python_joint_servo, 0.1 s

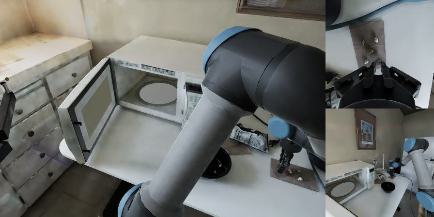R joints -217 -57 101 -129 -95 63, 535 -268 35, -13 -2 -99, -98 17 12, 15. Camera -129 -6 728, 75 28 -60, 35 -94 1
arm.servo_j([-3.793, -1.000, 1.771, -2.249, -1.661, 1.095])
arm.gripper.move(0.015)

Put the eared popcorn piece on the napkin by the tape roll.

arm.servo_j([-3.792, -0.996, 1.769, -2.246, -1.659, 1.097])
